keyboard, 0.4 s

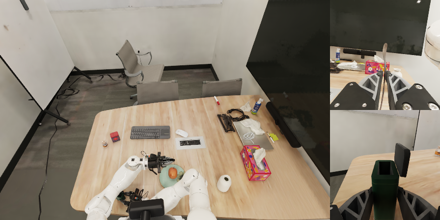R -315 1207 387, -93 21 31, 32 0 95, 32. L 25 1026 548, 99 -10 2, 1 -9 -100, 4. Camera 1248, -2 71 70, 100 3 0

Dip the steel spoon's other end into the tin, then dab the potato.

R> x10 L> a1 f22 x4
